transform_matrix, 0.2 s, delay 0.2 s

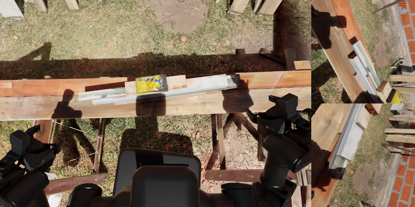R 371 -409 209, 71 35 -61, 48 -88 5, 105. L 271 420 204, 70 -32 -63, -46 -88 -6, 105. Camera 158 13 1015, 26 -1 -97, -2 -100 0
right matrix: 0.521 0.479 0.707 0.371 0.330 -0.876 0.350 -0.409 0.787 0.051 -0.615 0.209; gripper: 0.105
left matrix: 0.540 -0.463 0.703 0.271 -0.336 -0.884 -0.324 0.420 0.772 -0.062 -0.633 0.204; gripper: 0.105

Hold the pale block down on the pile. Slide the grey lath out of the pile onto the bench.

right matrix: 0.516 0.574 0.636 0.382 0.447 -0.814 0.372 -0.385 0.731 0.093 -0.676 0.203
left matrix: 0.550 -0.543 0.635 0.286 -0.437 -0.835 -0.335 0.409 0.712 -0.093 -0.696 0.196
